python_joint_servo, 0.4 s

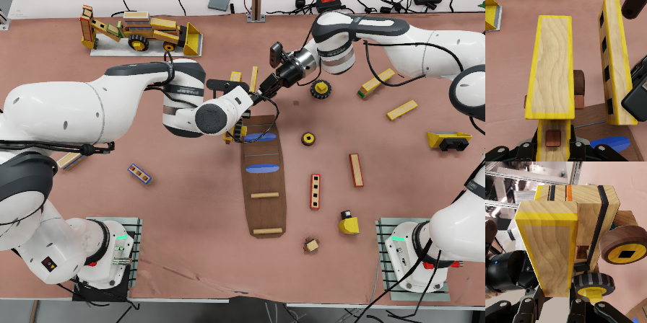R joints -7 58 47 -89 46 111 -40, 442 13 213, -59 80 -13, 16 -5 -99, 31. L joints -45 10 -3 -131 56 157 -91, 425 86 171, 52 -9 -85, -13 -99 2, 32. Camera -49 27 1057, 31 3 -95, 0 -100 -3
right.servo_j([-0.116, 1.009, 0.819, -1.557, 0.801, 1.929, -0.705])
right.gripper.move(0.031)
left.servo_j([-0.782, 0.174, -0.047, -2.287, 0.983, 2.733, -1.580])
left.gripper.move(0.032)

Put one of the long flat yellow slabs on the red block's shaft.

right.servo_j([-0.065, 1.076, 0.806, -1.464, 0.793, 1.921, -0.689])
right.gripper.move(0.000)
left.servo_j([-0.782, 0.173, -0.047, -2.287, 0.983, 2.732, -1.580])
left.gripper.move(0.000)
